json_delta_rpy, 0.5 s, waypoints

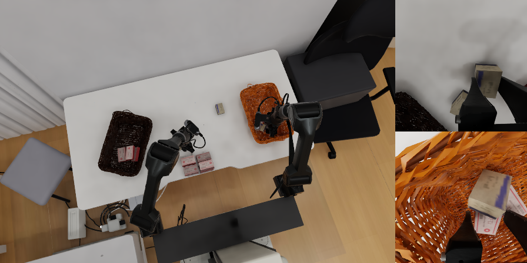R 290 -349 44, 7 1 -100, 92 -39 6, 56. L 321 93 31, 13 10 -99, -85 -51 -17, 36. Camera -56 113 1428, 28 -8 -96, -26 -97 0

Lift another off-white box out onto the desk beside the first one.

{"right": {"position": {"x": 1.8, "y": 2.6, "z": 0.3}, "rotation": {"roll": 0.1, "pitch": -0.1, "yaw": 0.9}, "grip": 0.52}, "left": {"position": {"x": -0.8, "y": 0.4, "z": -1.6}, "rotation": {"roll": 0.1, "pitch": 0.1, "yaw": 0.1}, "grip": 0.00}}
